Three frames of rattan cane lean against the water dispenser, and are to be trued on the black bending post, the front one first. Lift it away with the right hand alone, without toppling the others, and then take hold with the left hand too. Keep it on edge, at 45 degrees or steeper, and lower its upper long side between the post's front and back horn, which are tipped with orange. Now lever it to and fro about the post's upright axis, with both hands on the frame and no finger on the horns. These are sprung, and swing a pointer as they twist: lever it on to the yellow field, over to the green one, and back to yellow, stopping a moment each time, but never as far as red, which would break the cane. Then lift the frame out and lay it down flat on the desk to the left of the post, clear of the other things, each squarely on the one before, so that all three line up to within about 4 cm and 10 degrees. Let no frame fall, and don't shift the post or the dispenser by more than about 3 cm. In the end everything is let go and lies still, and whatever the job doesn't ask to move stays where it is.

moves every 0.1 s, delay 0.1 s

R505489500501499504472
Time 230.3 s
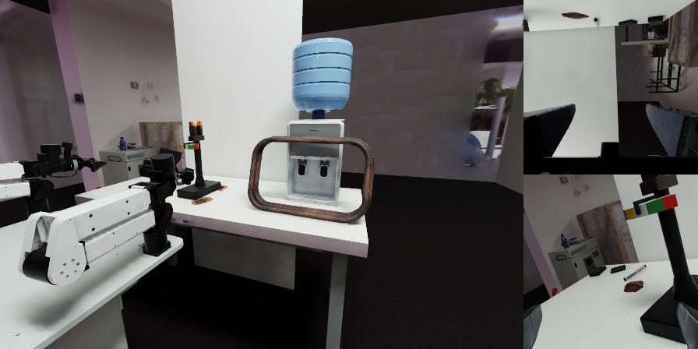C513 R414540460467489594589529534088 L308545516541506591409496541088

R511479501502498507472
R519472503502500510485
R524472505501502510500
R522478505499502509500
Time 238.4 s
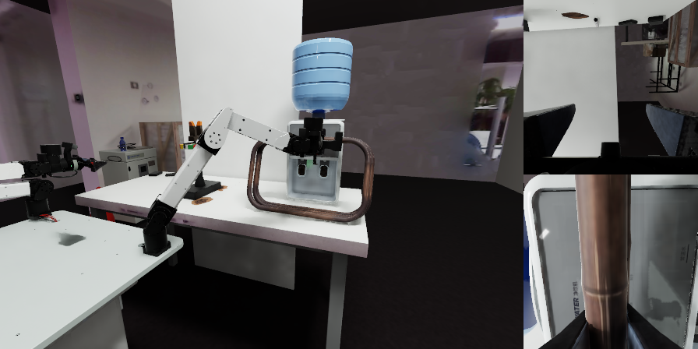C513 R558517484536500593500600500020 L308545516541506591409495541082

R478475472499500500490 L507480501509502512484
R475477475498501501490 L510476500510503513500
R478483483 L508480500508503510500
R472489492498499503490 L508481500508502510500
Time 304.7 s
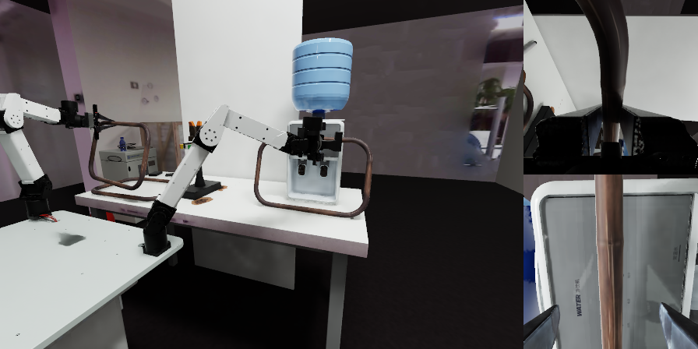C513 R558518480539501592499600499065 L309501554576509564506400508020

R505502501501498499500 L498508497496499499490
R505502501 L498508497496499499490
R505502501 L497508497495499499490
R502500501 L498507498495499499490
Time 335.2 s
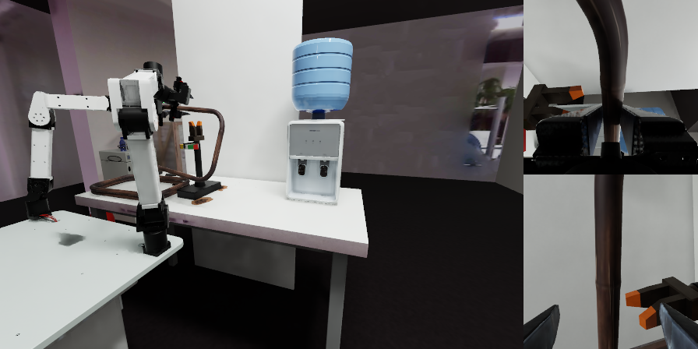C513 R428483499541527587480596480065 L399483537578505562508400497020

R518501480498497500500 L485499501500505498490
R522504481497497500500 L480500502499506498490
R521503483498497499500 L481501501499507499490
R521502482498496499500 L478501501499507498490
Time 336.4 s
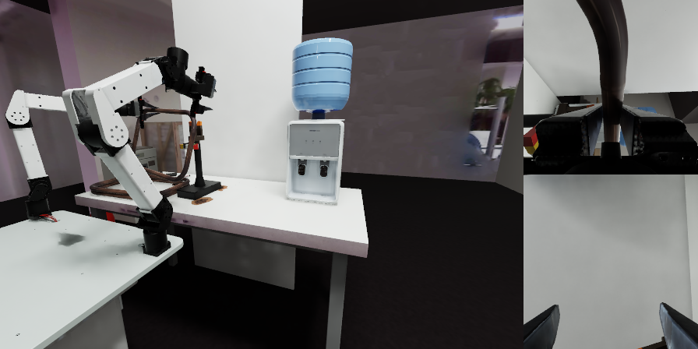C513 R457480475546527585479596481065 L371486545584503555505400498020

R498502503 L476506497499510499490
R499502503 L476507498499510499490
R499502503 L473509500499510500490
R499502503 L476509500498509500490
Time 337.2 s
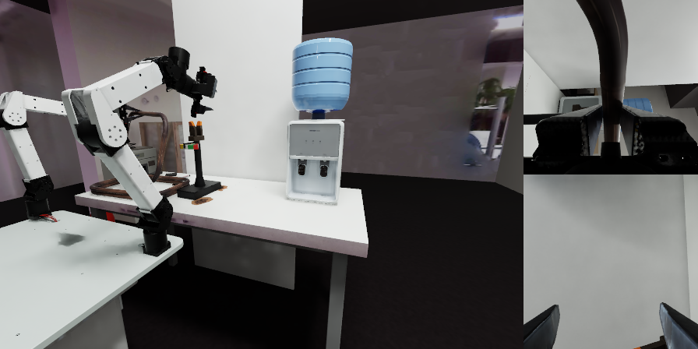C513 R456480475544528586479596480065 L346489551589500546502400496020

L476515508496507501490
L477515508496506501490
L476515509496504500490
L475514509496503500490
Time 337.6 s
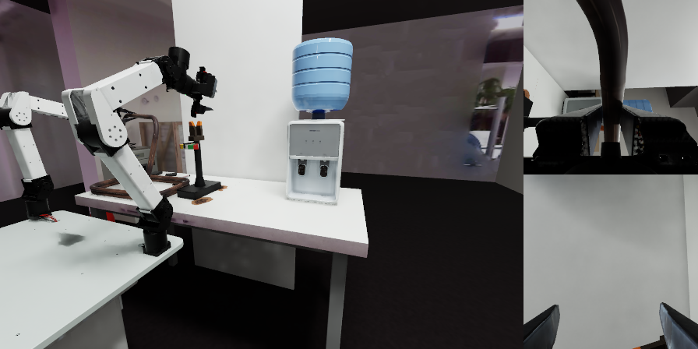C513 R456480476544528586479596480065 L336491556590500545502400496020

L475515509495503500490
L472516504494499500490
L469515498493496500490
L473513495493496500490
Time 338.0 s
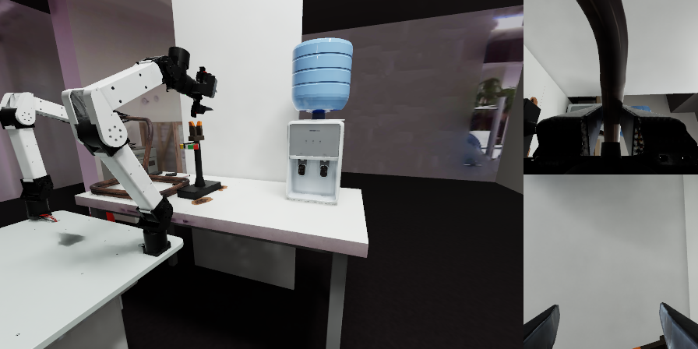C513 R456480476544528586479596480065 L323495560586501551503400498020

L477511490493494500490
L481512486492494500490
L483511487492494499490
L488511491493496499490
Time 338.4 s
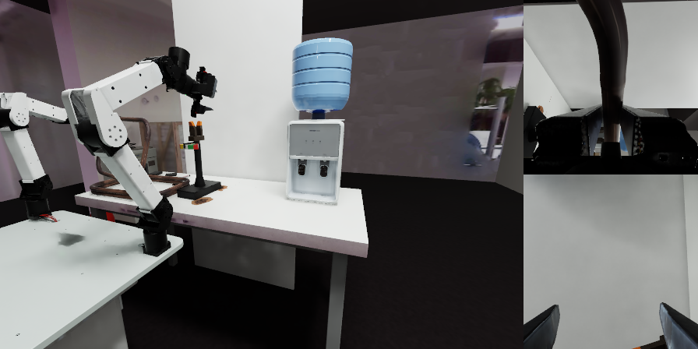C513 R456480476544528586479596480065 L314495557580503560503400501020

L492511491494497499490
L494509489494498499490
L495508489495499499490
L497509490494499499490
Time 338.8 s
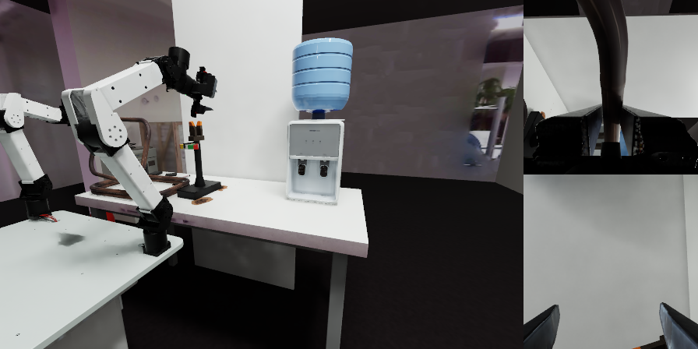C513 R456480476544528586479596480065 L311495555576503565503400502020

L497510491494500499490
L497509491494500499490
L498509491495500499490
L499509493495500499490
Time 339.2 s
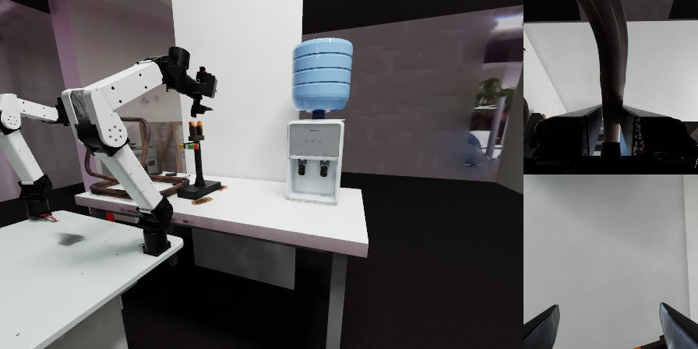C513 R456480476544528586479596480065 L308495552573504569503400502020

L501509495495501499490
L502510496495502499490
L502510497495503499490
L502509497495503499490
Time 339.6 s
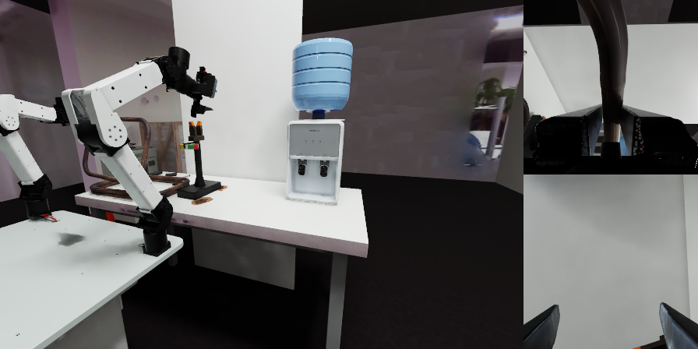C513 R456480476544528586479596480065 L308495552572504570503400502020

L503509497495503499490
L504509497495503499490
L503507497496503499490
L502505498497502499490
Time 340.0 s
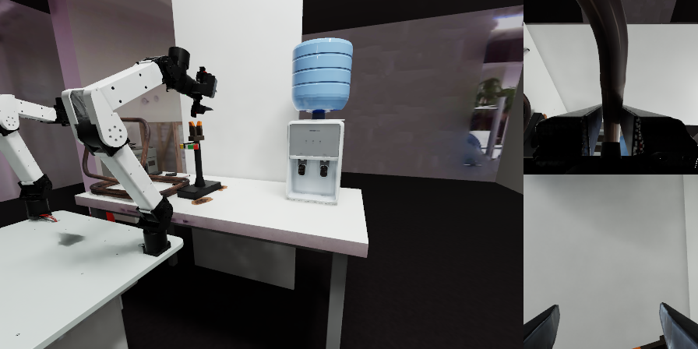C513 R456480476544528586479596480065 L308497551573506569503400505020

L501503499
L501502500
hold
hold
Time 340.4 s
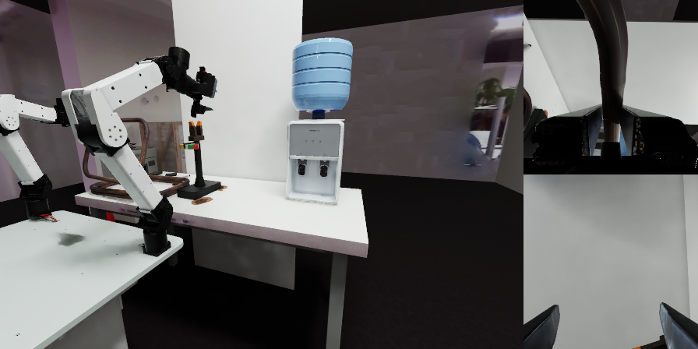C513 R456480476544528586479596480065 L308497551573506568502400506020

hold
L500510510495497502490
L501520519491493504490
L504526527488491506490
L506524529488492506490
L505517522492494505490
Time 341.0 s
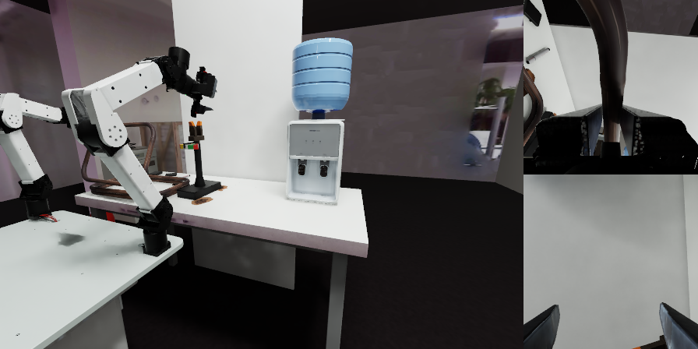C513 R456480476544528586479596480065 L310506558568518571505402520020

L507517521492495505490
L510518523491495506490
L510519523490496506490
L510522522489497506490
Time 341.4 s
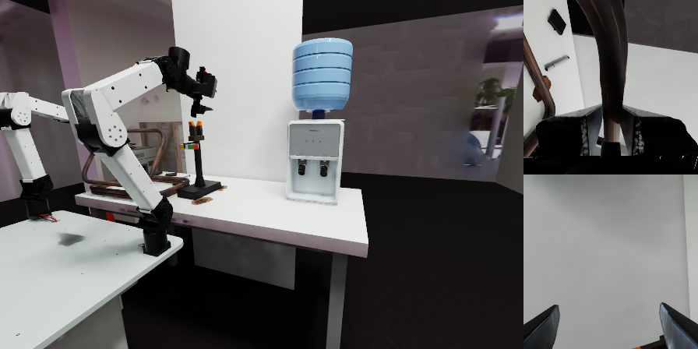C513 R456480476544528586479596480065 L313515568561535571510408537020

L511523522489498505490
L511523520489498505490
L509525519488499505490
L508527519488500505490
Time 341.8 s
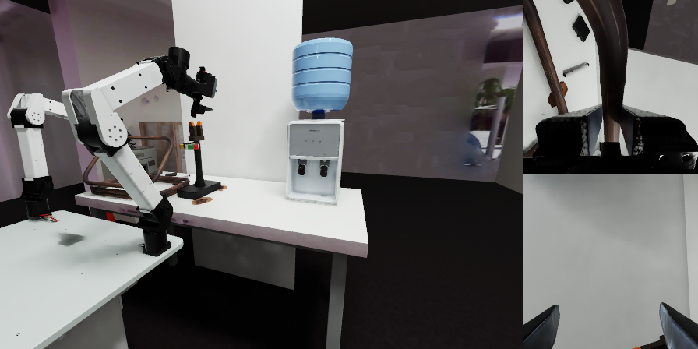C513 R456480476544528586479596480065 L317524576557548567514414550020

L508527517488501505490
L508529515488501505490
L508529514488502504490
L507527513489502504490
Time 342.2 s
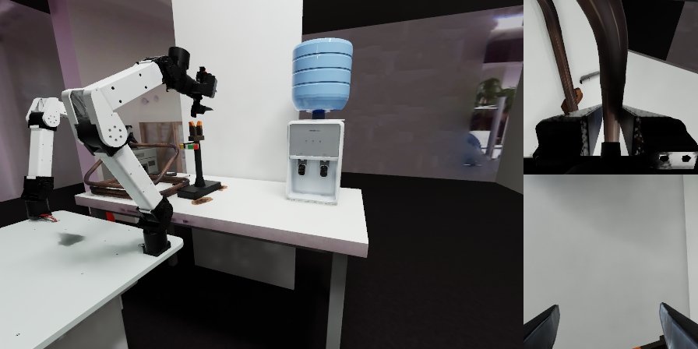C513 R456480476544528586479596480065 L319536584553562558518425563020

L507529511488502504490
L507531509488502504490
L506530506489502504490
L505531507489502504490
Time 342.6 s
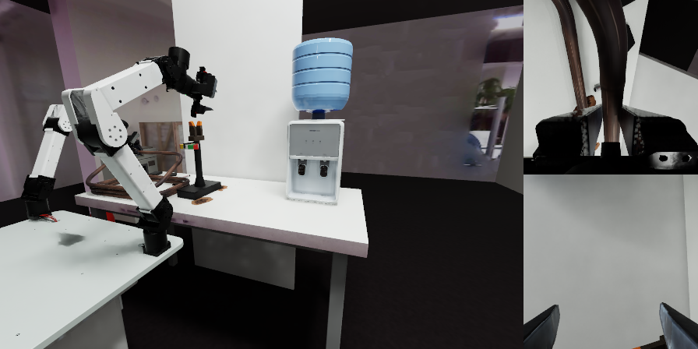C513 R456480476544528586479596480065 L321548589550572548521436574020

L506532509490503504490
L506529508492503504490
L506530508493503504490
L506532509494504504490
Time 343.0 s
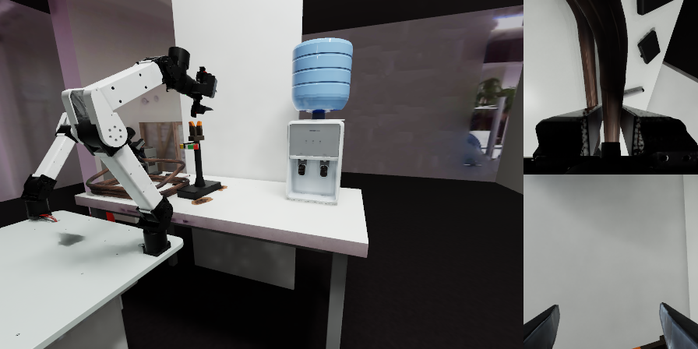C513 R456480476544528586479596480065 L322562593547581535524450583020

L505527508497505504490
L504526506498505503490
L504527505498506503490
L503525505499506503490
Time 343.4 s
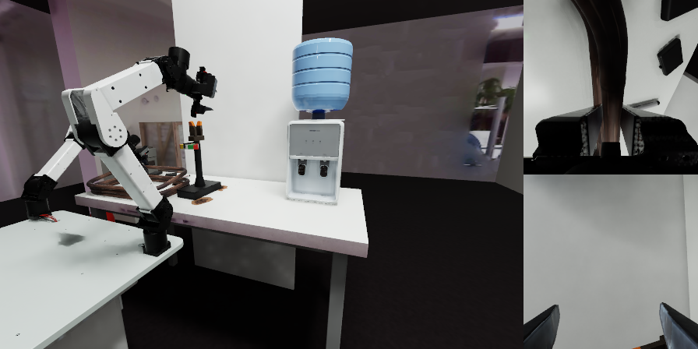C513 R456480476544528586479596480065 L323573595546584528525458587020

L503519504500506502490
L502506503502505502490
L502500502504505501490
L502498502504505501523
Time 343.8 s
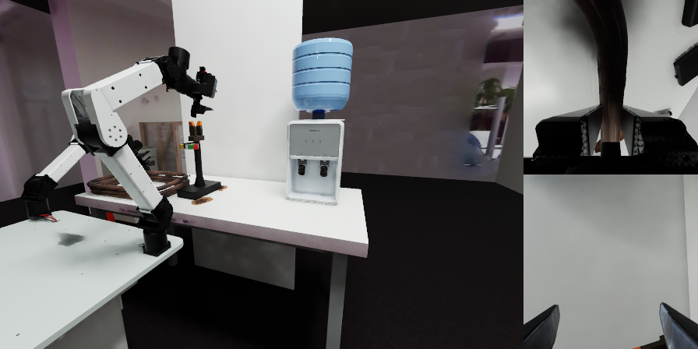C513 R456480476544528586479596480065 L323580595545586524526462589020

L502498503504505501523
L502498501503504501518
L501500498501503501500
L501501497
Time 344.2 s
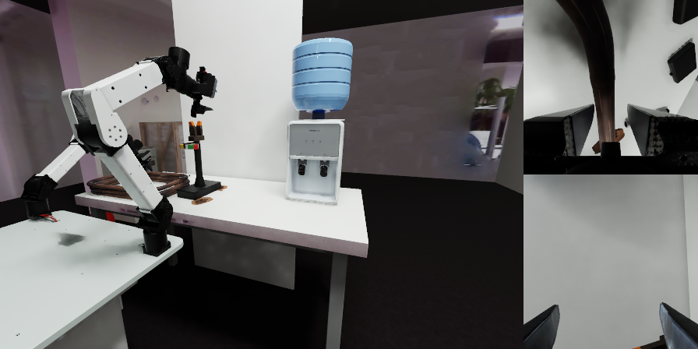C513 R456480476544528586479596480065 L324579597545585526529459586041

hold
hold
L500494500501501500518
L500489501502501499518
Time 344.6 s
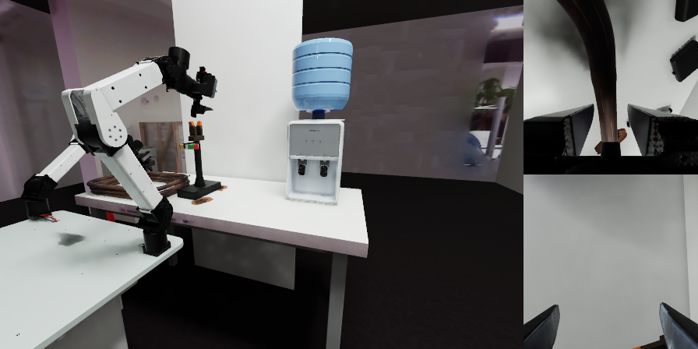C513 R456480476544528586479596480065 L324580596545586525531459586046

L500482502506500498510
L501476503509500496500
L499469500511500494500
L497465495512500494500
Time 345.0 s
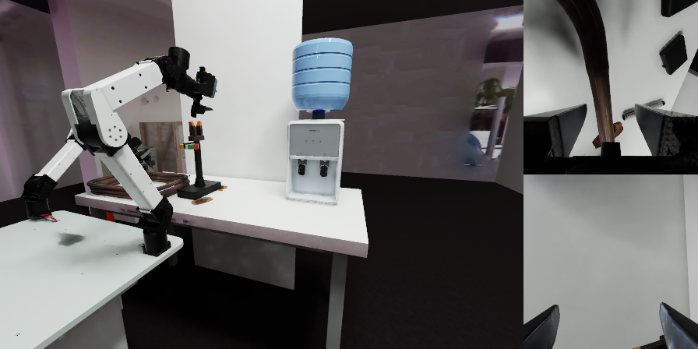C513 R456480476544528586479596480065 L324574596547583530531453583059

L495460490513500494500
L494457489513500494500
L493458486512500494500
L492461483511500494500
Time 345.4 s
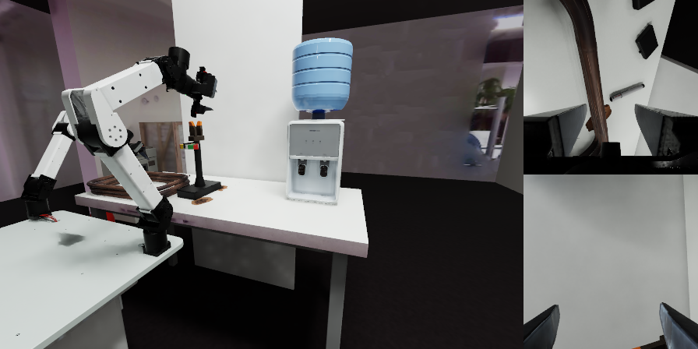C513 R456480476544528586479596480065 L322560590552575542527440575059

L495476491507500496500
L498490499503500498500
hold
L500502501
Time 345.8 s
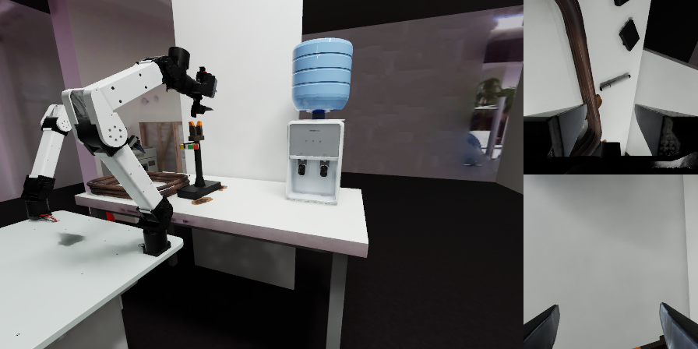C513 R456480476544528586479596480065 L320551587554569547525433570059

hold
L500502500
hold
hold
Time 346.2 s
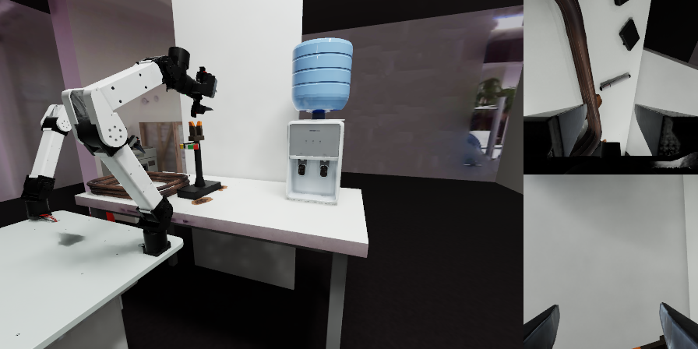C513 R456480476544528586479596480065 L320551587555569547525433570059

hold
hold
hold
hold
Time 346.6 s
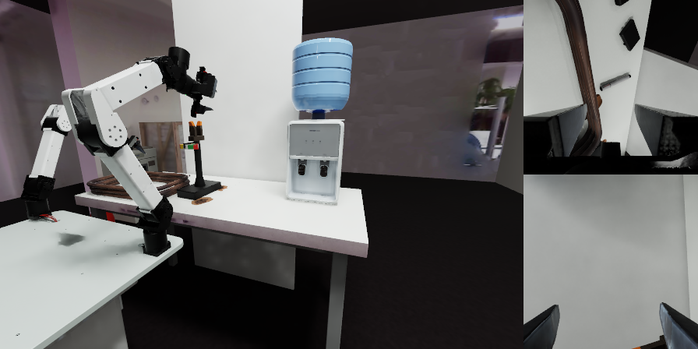C513 R456480476544528586479596480065 L320551587555569547525433570059

hold
hold
hold
hold
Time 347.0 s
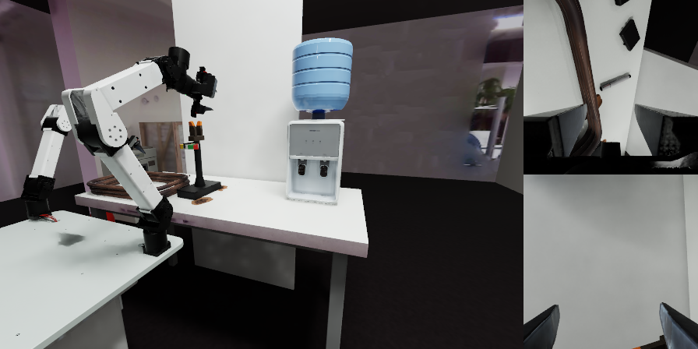C513 R456480476544528586479596480065 L320552587555569547524433570059

done
